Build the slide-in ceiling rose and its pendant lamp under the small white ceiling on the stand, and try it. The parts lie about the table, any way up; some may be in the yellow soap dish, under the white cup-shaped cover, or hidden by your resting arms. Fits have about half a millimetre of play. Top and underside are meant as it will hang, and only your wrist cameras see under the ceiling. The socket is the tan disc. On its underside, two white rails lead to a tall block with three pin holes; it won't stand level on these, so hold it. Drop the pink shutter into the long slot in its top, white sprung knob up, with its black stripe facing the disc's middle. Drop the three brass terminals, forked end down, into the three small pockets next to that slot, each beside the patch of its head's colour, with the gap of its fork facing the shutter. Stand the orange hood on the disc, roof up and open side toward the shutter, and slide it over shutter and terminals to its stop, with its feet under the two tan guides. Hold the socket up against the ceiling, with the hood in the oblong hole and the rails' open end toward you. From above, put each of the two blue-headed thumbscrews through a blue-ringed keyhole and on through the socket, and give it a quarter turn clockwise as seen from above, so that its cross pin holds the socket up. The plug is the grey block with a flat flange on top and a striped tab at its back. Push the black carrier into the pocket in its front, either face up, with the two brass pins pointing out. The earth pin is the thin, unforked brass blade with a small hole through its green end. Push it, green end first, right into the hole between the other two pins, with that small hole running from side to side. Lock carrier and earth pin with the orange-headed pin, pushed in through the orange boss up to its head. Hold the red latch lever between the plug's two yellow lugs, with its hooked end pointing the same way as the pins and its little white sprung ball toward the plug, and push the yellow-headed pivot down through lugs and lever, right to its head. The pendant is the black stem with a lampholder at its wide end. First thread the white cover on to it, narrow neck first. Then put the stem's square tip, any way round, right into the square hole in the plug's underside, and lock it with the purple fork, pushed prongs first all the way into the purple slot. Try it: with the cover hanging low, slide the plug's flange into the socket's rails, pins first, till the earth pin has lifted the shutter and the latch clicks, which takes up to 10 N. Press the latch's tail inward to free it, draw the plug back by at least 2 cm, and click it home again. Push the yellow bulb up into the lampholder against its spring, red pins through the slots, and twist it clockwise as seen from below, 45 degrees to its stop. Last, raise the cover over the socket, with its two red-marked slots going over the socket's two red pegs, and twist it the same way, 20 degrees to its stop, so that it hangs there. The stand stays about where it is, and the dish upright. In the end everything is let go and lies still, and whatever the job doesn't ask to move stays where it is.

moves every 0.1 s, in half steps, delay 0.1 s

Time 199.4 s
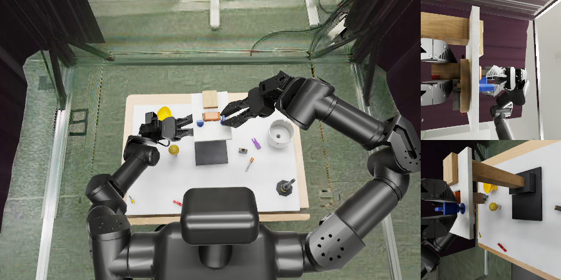C571 R511747352431572493510499400024e616697305 L502764358593465509509499400028e422757283

R502516496 L500496500
R502518496 L500496500
R502516496498500499490 L500496500
R502512496 L500496500
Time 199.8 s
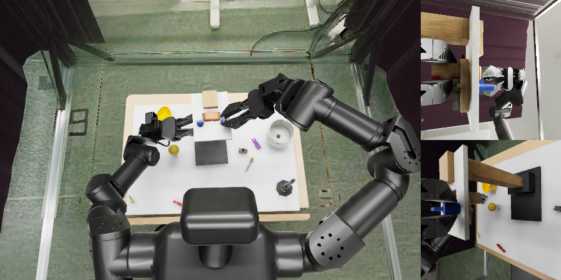C571 R511749352431572493510500400024e616698304 L502764358593465509509499400028e422757283

R502510496 L500496500
R500500500500500500490 L500496500
L500496500
L500496500
L500496500
R500502500500516500490 L498494499
R500502500500532500490 L496494498
R501500498501536498490 L496494498
R501500498501536498490 L498494499
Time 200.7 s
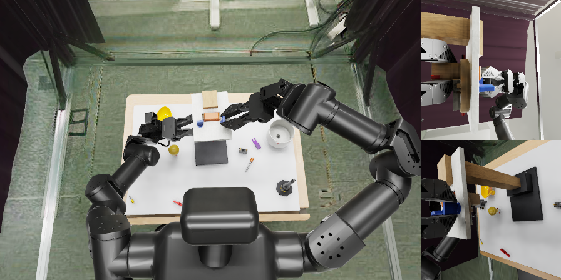C571 R511749352431572503495499400024e618698303 L502764358593465509509499400028e422757282

R500502500502536501490 L498494499
R500502500502536501490 L498494499
R501502498500536500490 L498494499
R501500498500536500490 L496494498
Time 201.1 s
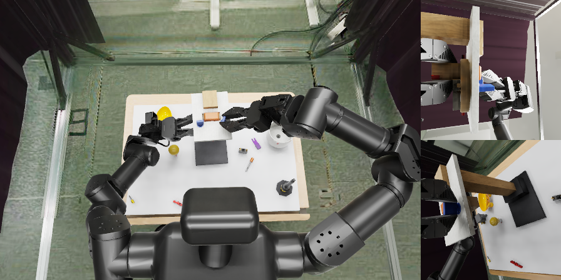C571 R511749352434572522468499405024e619699301 L502764358593465509509499400028e422757282

R500502500500536500490 L498494499
R500502500500536500490 L498494499
R501502498500536500490 L498494499
R501502498500536500490 L498494499
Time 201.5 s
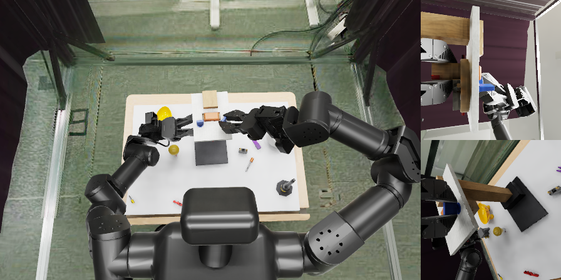C571 R511749352443572538444499417024e619701301 L502764358593465509509499400028e422757282

R501502498500536500490 L498494499
R500502500500536500490 L498494499
R500502500500538500490 L498496499
R500502500500538500490 L498496499
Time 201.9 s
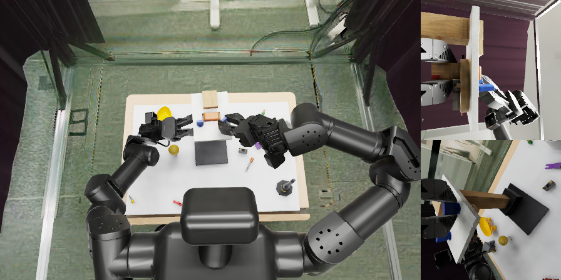C571 R511749352455572552424499435024e619703301 L502764358593466509510499400028e422757282

R498502499500536500490 L498496499
R498502499500536500490 L498496499
R500502500500538500490 L498496499
R500502500500538500490e462534525 L498496499
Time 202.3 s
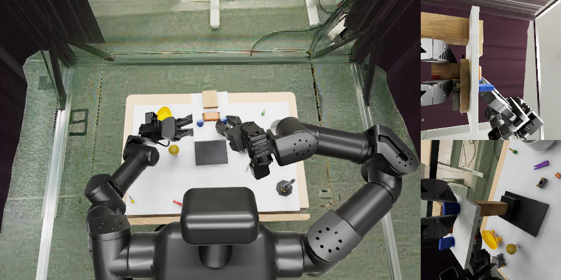C571 R511749352471572562409499458024e614707305 L502764358593466509510499400028e422757282

R498502499500536500490 L498496499
R499502497500536500490 L498496499
R501502498500538500490 L498496499
R499502497500538500490e450474539 L498496499
